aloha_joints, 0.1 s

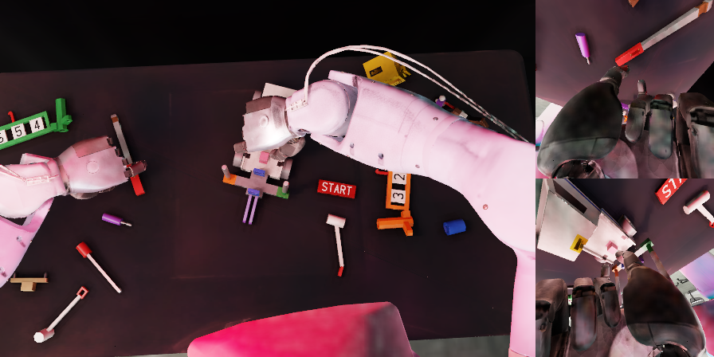R joints 105 -14 -46 69 -99 -15 27, 472 5 94, 5 4 -100, -40 -91 -6, 26, tips -51 -71 199, -47 -105 198, -28 -75 101, -8 -76 93, 11 -84 84. L joints 71 -60 2 75 -139 -27 40, 464 270 79, 25 -9 -96, 48 -85 20, 28, tips -48 77 195, -46 113 194, -28 79 97, -7 80 91, 12 87 82. Camera 240 24 946, 20 -2 -98, -11 -99 0
[1.244, -1.049, 0.029, 1.313, -2.430, -0.471, 0.691, 0.28, -0.048, 0.077, 0.195, -0.046, 0.113, 0.194, -0.028, 0.079, 0.097, -0.007, 0.080, 0.091, 0.012, 0.087, 0.082, 1.837, -0.243, -0.797, 1.198, -1.723, -0.253, 0.472, 0.28, -0.051, -0.071, 0.199, -0.047, -0.105, 0.198, -0.028, -0.075, 0.101, -0.008, -0.076, 0.093, 0.011, -0.084, 0.084]

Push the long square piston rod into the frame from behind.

[1.370, -1.010, -0.134, 1.273, -2.426, -0.511, 0.676, 0.31, -0.048, 0.077, 0.195, -0.046, 0.113, 0.194, -0.028, 0.079, 0.096, -0.007, 0.080, 0.091, 0.012, 0.087, 0.082, 1.837, -0.243, -0.798, 1.198, -1.723, -0.253, 0.472, 0.30, -0.051, -0.071, 0.199, -0.047, -0.104, 0.198, -0.028, -0.075, 0.101, -0.008, -0.076, 0.093, 0.011, -0.084, 0.084]
